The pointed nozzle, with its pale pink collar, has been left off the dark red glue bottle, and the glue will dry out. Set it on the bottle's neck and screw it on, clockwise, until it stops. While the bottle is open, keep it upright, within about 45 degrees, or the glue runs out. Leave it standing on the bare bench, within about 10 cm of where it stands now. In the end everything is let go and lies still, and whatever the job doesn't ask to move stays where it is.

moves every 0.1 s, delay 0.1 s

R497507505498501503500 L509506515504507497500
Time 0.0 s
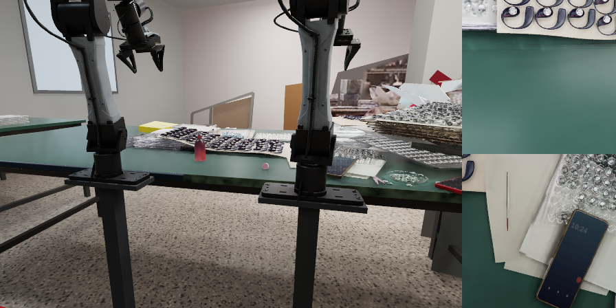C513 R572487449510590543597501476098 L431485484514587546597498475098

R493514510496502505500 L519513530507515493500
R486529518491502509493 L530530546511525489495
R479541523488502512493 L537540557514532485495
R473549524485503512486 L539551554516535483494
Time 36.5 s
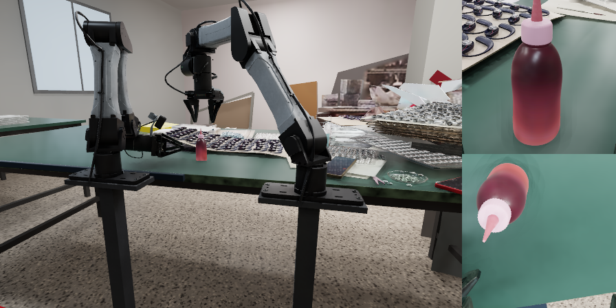C513 R481527468502600498591498459064 L460548472596513525525498403070

R501487500503500503500 L499500498
R500491500
R500497500
R500502501
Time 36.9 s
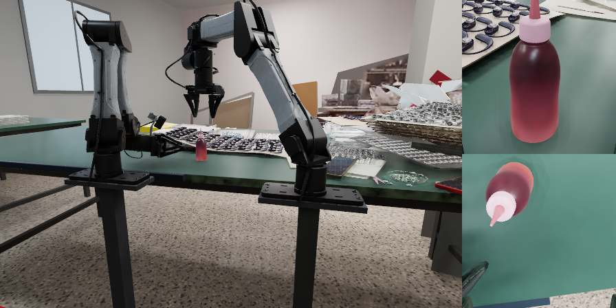C513 R481523468499600501591502459064 L460548471596514525526498403070

R500504501
R500504501
R500504501
R500503501
R501503500
R501503500
R501503500
hold
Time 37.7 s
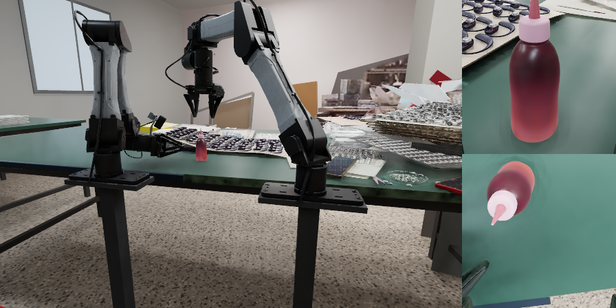C513 R481524468499600501591501460064 L460548471596514525526498403070

hold
hold
hold
hold
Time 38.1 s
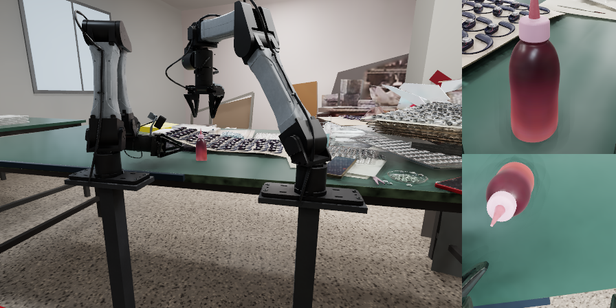C513 R481524468499600501591502460064 L460548471596514525526498403070

hold
hold
hold
hold
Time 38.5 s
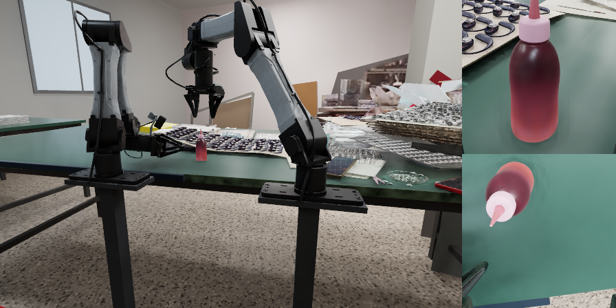C513 R481524468499600501591501460064 L460548471596514525526498403070

hold
hold
hold
hold
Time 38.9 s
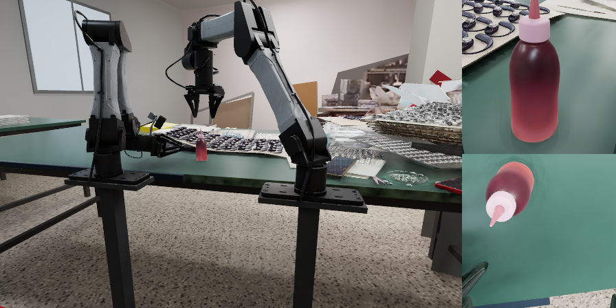C513 R481524468499600501591501460064 L460548471596514525526498403070

done
